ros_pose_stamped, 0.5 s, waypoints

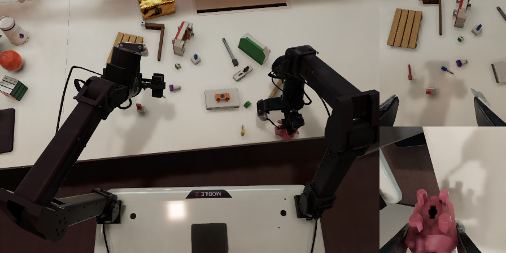R 245 -266 70, -47 -13 -88, 88 -15 -45, 48. L 342 191 217, 59 -9 -80, -14 -99 0, 88. Camera -36 55 902, 33 0 -95, -3 -100 -1
right_pose: {position: {x: 0.2451, y: -0.2658, z: 0.0701}, orientation: {x: -0.723, y: -0.644, z: 0.224, w: 0.111}}
right_gripper: {position: 0.0479}
left_pose: {position: {x: 0.3419, y: 0.1907, z: 0.2168}, orientation: {x: 0.948, y: -0.068, z: 0.311, w: 0.024}}
left_gripper: {position: 0.0878}

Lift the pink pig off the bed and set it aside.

right_pose: {position: {x: 0.2802, y: -0.3060, z: 0.0990}, orientation: {x: -0.720, y: -0.596, z: 0.302, w: -0.190}}
right_gripper: {position: 0.0051}
left_pose: {position: {x: 0.3419, y: 0.1906, z: 0.2166}, orientation: {x: 0.948, y: -0.068, z: 0.311, w: 0.024}}
